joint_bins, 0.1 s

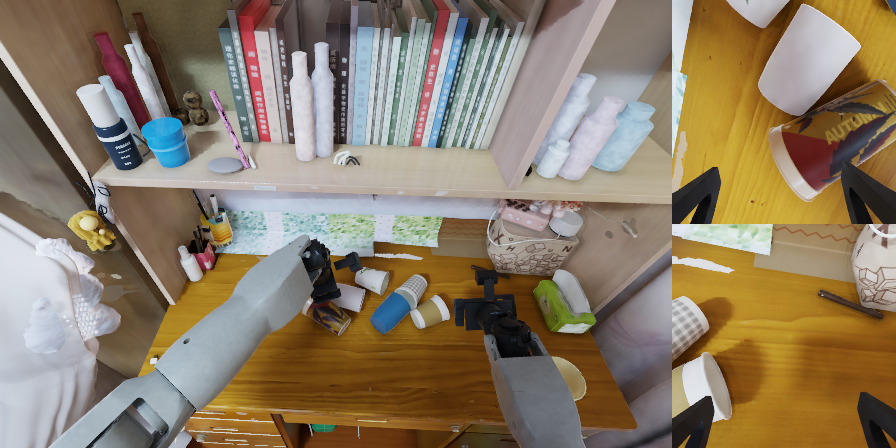R joints 6 -9 -1 97 -1 -39 -1, 593 -299 134, 78 -10 -61, -1 -99 15, 89. L joints 30 25 -46 -81 -33 48 58, 643 85 137, 31 -13 -94, -92 -29 -26, 76. Torso joints -170. Base. Camera 155 60 872, 69 -1 -72, 0 -100 0

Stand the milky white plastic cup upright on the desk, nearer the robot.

128 128 128 128 128 128 128 251 139 124 117 139 123 116 141 219 128 128 128 128
